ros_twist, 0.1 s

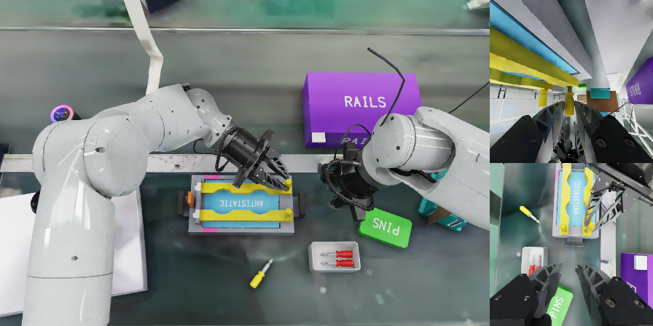R 328 -185 134, 0 26 -96, 100 2 0, 27. L 373 -94 81, -44 -78 -44, 87 -49 0, 14. Camera 96 -2 859, 38 0 -92, 1 -100 1

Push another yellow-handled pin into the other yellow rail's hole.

right_twist: {linear: {x: 0.000, y: 0.000, z: 0.000}, angular: {x: 0.00, y: 0.00, z: 0.00}}
right_gripper: {position: 0.028}
left_twist: {linear: {x: 0.001, y: 0.000, z: -0.006}, angular: {x: 0.00, y: 0.00, z: 0.00}}
left_gripper: {position: 0.000}
